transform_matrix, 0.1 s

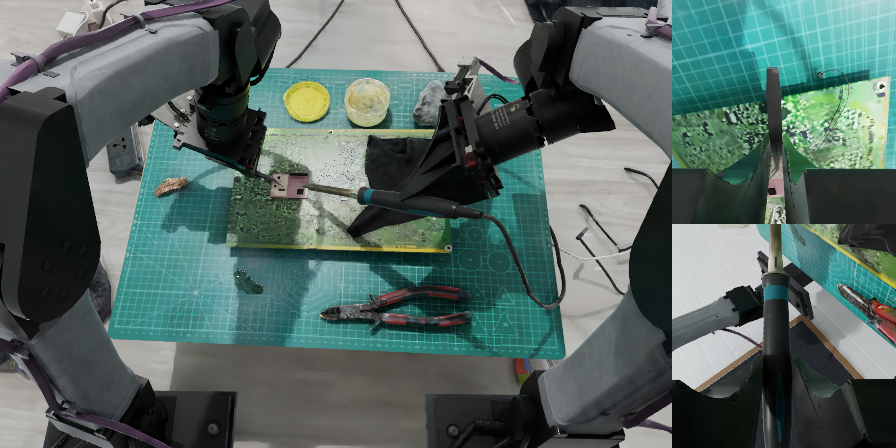R 248 -89 148, -16 85 -51, -24 -53 -81, 21. L 333 125 49, 4 24 -97, 97 -26 -3, 8. Camera 23 -8 631, 36 1 -93, 1 -100 -1
right matrix: 0.957 -0.245 -0.157 0.248 0.003 -0.532 0.847 -0.089 -0.290 -0.810 -0.509 0.148; gripper: 0.021
left matrix: 0.256 0.966 0.038 0.333 0.937 -0.258 0.236 0.125 0.237 -0.025 -0.971 0.049; gripper: 0.008

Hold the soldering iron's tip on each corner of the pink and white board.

right matrix: 0.924 -0.343 -0.169 0.246 -0.049 -0.545 0.837 -0.088 -0.379 -0.765 -0.520 0.149; gripper: 0.000
left matrix: 0.256 0.966 0.038 0.334 0.937 -0.258 0.236 0.125 0.237 -0.025 -0.971 0.049; gripper: 0.000
